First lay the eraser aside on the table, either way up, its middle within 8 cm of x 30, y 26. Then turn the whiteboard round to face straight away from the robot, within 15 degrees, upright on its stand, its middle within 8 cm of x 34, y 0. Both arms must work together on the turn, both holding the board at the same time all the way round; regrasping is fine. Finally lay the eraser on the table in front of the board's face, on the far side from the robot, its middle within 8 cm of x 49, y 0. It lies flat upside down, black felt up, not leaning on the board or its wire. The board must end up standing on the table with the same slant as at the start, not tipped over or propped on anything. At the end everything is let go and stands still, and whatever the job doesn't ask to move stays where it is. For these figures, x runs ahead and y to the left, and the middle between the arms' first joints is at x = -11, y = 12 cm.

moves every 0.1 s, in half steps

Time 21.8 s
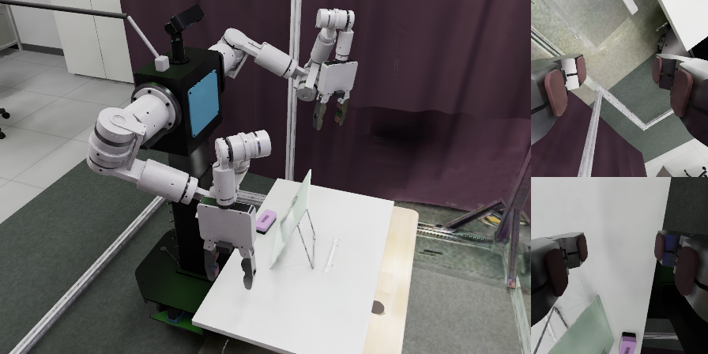C535 R474757488500600499406500534101e467711537 L566731688491600502412493453102e549688723

L497506491498502501469
R502500506 L495508485498504501469
R502500506 L491508482500506500500e504484528
R501500504 L491508482498506501500e505476538
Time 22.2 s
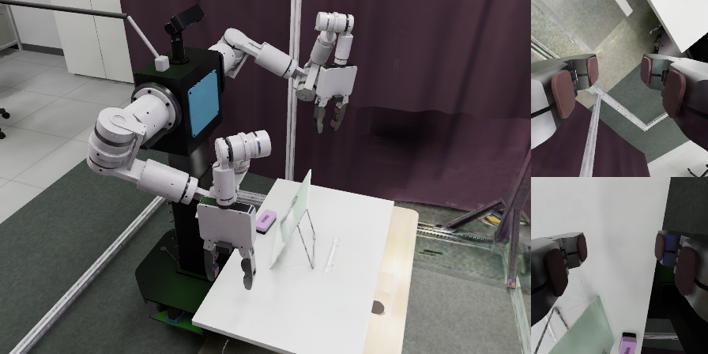C535 R473757488500600499406500534101e467711537 L563734683489599501410491457072e549688724

L496508489501504502500
L495508485501506502500
L493508481498506501500e503492514
L495508485498504501500e501488521
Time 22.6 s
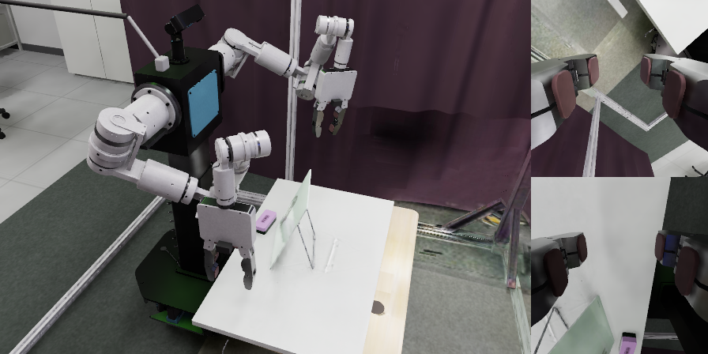C535 R473757488500600499406500534101e467711537 L562736678488599501409489461070e549687725

L495506491500504500500
L493506486498506501500
L491508482498506501500
L491510482498504501500
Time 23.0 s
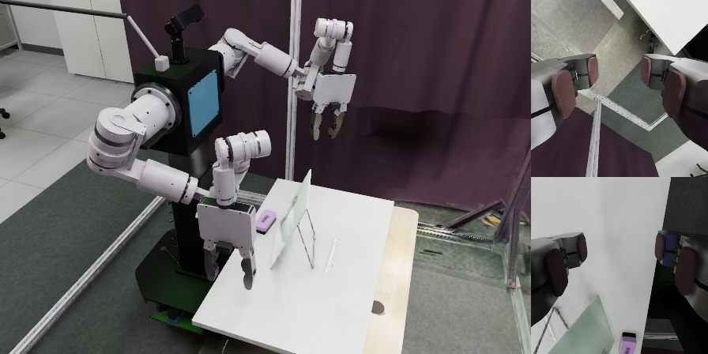C535 R474757488500600499406500534101e467711537 L559739674487599500407488466071e549687725

L491508482498506501500e501496502
L491508482499506503500e501496502
L492508484499504503500
L493506488500504500500
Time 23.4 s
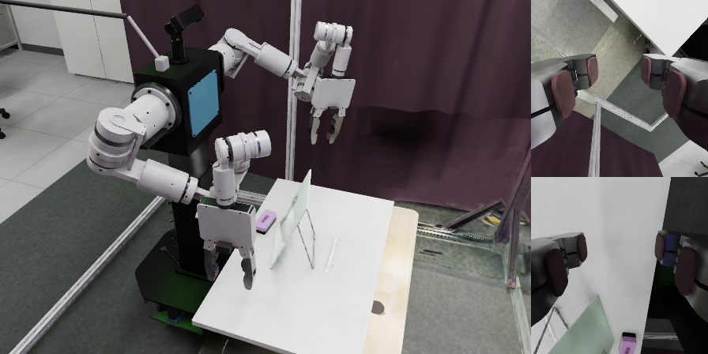C535 R474757488500600499406500534101e467711537 L557741670486599499406486470072e549688724

L493506488500504500500
L492506484498506501500
L489508483498506501500
L489508483498504501500
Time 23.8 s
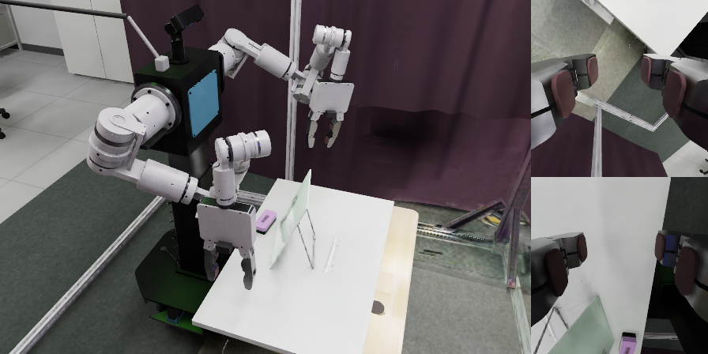C535 R474757488500600499406500534101e467711537 L554743665484599498404485475072e549690721

L489508483498506501500
L489508483498506501500
L491506482498504501500
L493506486498504501500
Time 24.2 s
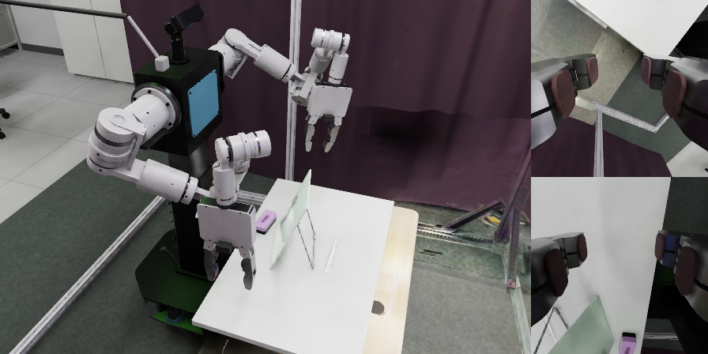C535 R474757488500600499406500534101e467711537 L552745660483599497404483480072e548691718

L491506488498504501500
L490506484498506501500
L489506483498506501500
L489506483498504501500
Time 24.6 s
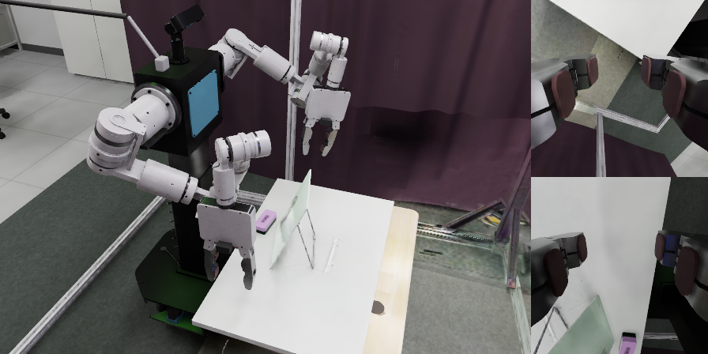C535 R474757488500600499406500534101e467711537 L549747656482598496403482485071e548693716

L489506483498506501500
L489506483498506501500
L489506483498504501500
L491504488498504501500
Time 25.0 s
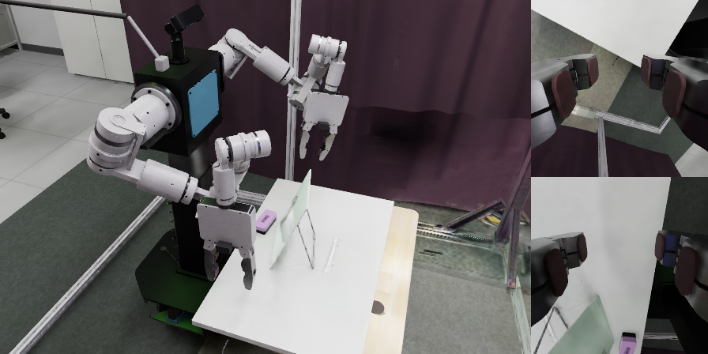C535 R474757488500600499406500534101e467711537 L546749652481598495403481489071e547695714

L491506488498504501500
L490506484498504501500
L488506483498506501500
L488506483498506501500
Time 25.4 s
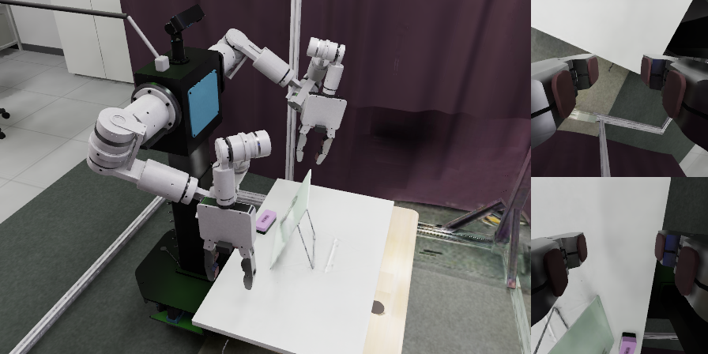C535 R474757488500600499406500534101e467711537 L543751648480598494402479494071e547696712

L489504483498504501500
L489504483498506501500
L488506483498506501500
L491504486
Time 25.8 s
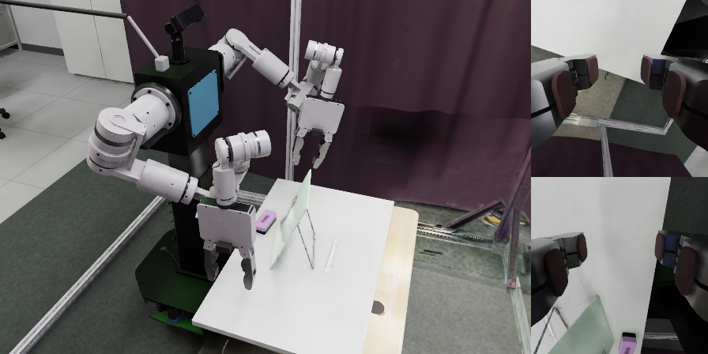C535 R474757488500600499406500534101e467711537 L539752643479597493402479499071e546698709

L491504486498504501500
L488504485498506501500
L488504485498506501500
L489504483498506501500
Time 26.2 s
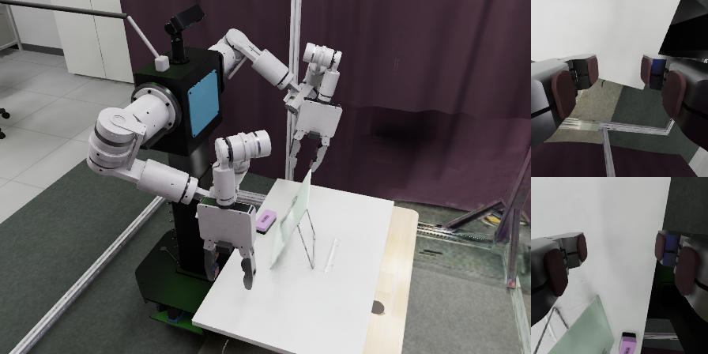C535 R474757488500600499406500534101e467711537 L536754638477597493403478505071e545699706

L488506483498504501500
L488506483498504501500e503494501
L488504483498506501500e504492501
L491504488
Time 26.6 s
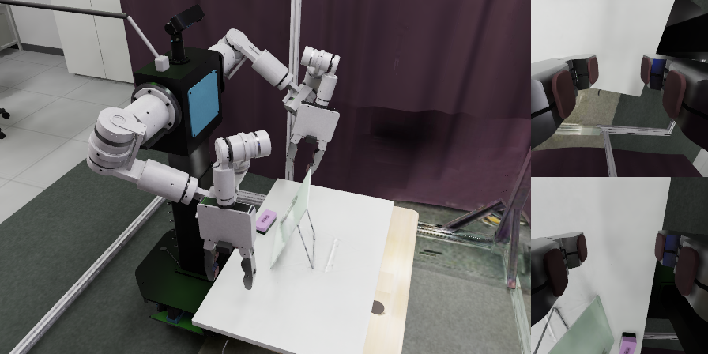C535 R474757488500600499406500534101e467711537 L532756634476597492403477509071e545699705

L491502488497504499500
L488502485498506501500
L488504483498506501500
L488504483497504499500
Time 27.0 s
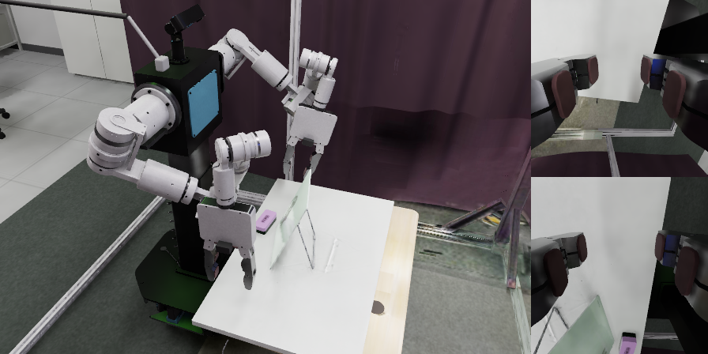C535 R474757488500600499406500534101e467711537 L529756630475596491404477514071e544700702

L488504483498504501500
L488504483498506501500
L488504483497506499500
L491502486e503494501
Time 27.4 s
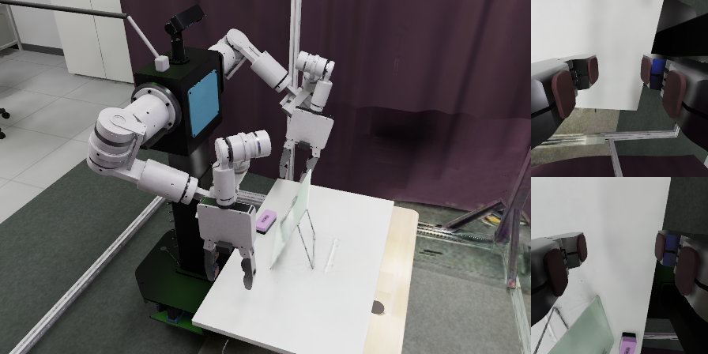C535 R474757488500600499406500534101e467711537 L525758625474596490405477519071e543701699

L491502486498504501500e504492501
L491504486498506501500
L488502485497504499500
L488502483497504499500
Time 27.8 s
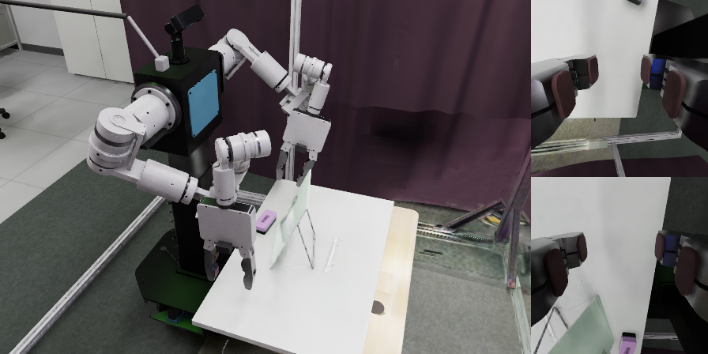C535 R474757488500600499406500534101e467711537 L522758621474596489405477523071e543701698

L488504483498506501500
L488502483498506501500
L488502483497504499500
L491502486497504499500
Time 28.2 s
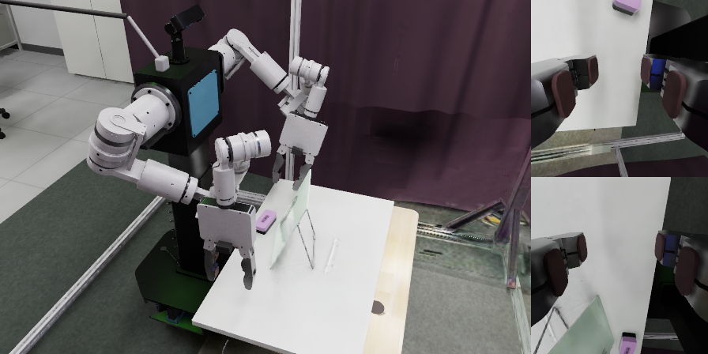C535 R474757488500600499406500534101e467711537 L519759617473596488407477528071e541702695

L491502486497504499500
L490502484497504499500
L488502483497506499500
L487502481497506499500
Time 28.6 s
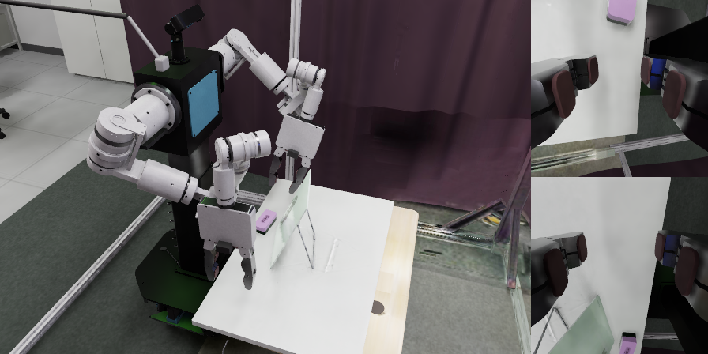C535 R474757488500600499406500534101e467711537 L515760612473595487408478533071e540702692

L488504483497506499500
L489502483497506499500
L489502483499504498500
L491502486499504498500
